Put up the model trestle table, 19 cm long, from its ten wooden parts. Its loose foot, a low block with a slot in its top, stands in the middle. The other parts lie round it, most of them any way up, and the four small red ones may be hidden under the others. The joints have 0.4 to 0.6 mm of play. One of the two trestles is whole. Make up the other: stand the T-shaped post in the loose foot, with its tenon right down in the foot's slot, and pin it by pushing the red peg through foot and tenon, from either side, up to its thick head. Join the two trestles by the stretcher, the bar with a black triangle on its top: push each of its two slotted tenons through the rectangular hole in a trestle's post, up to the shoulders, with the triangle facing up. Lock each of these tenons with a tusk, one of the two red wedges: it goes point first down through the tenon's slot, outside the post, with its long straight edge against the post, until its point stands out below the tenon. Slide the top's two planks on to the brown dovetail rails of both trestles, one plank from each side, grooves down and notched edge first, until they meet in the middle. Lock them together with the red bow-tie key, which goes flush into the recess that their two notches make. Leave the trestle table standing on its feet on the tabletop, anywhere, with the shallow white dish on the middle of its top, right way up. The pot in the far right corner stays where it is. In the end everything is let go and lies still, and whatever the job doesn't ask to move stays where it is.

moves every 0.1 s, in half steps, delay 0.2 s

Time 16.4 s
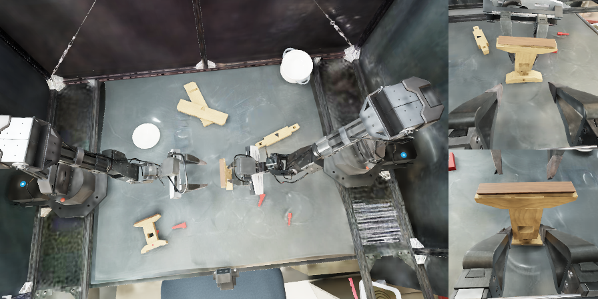C571 R502719299419558501491486599034 L486710298594534506507499400063

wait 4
R500500502
R500504502
R500506502
R498510500
R498506498
R498506498
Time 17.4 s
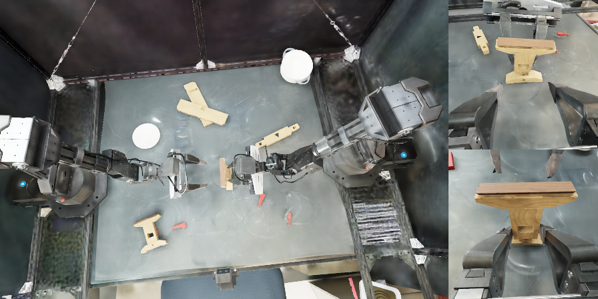C571 R502719299419558501492487599034 L486710298594534506507499400063

R499504494
R497506490
R495506489
R494506485
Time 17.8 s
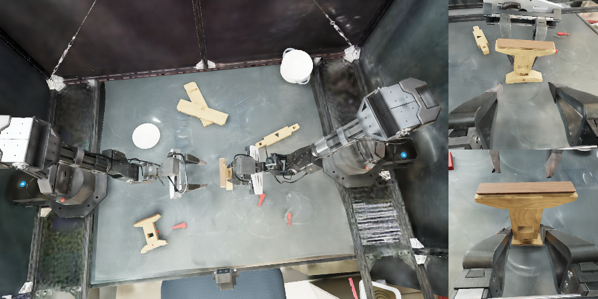C571 R501719300418558502492486599034 L486710298594534506507499400063

R494504485
R496506485
R498506488
R500506488
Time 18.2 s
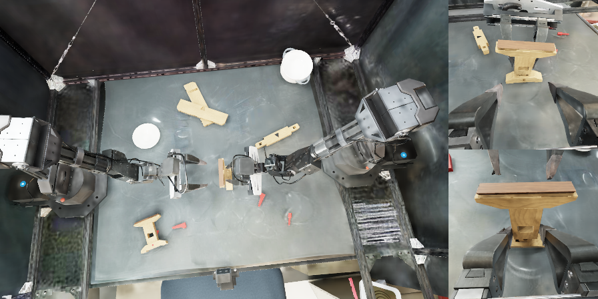C571 R501720299418557502493486599034 L486710298594534506507499400063

R500506488
R500506488
R502506488
R502506488
R502506488
R502506488
R502506488
R502506488
R501506490
R502504488
R503506492498498502490
R504504499497500506490
R510506497492498511490
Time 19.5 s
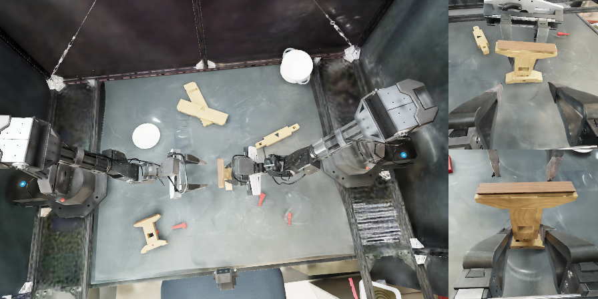C571 R500719299418557502493487599034 L486710298594534506507499400063

R513508496492498515490
R511508495491496519490
R513512496492496517490
R512512500490496517490
